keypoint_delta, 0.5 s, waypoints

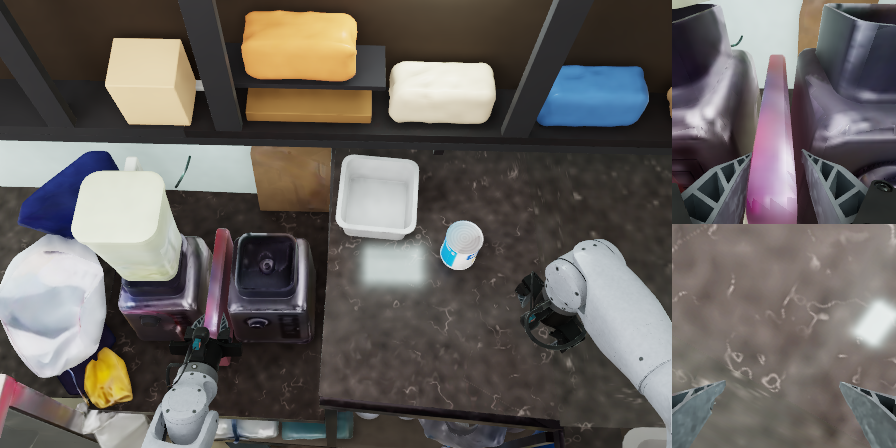R 382 1127 355, -1 100 0, -50 -1 87, 82. L -252 1259 407, 2 47 88, 100 0 -2, 35. Camera 1437, 0 89 45, 100 0 0

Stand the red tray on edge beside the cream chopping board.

R500501500502499496498499504 L498463434505503500496503500
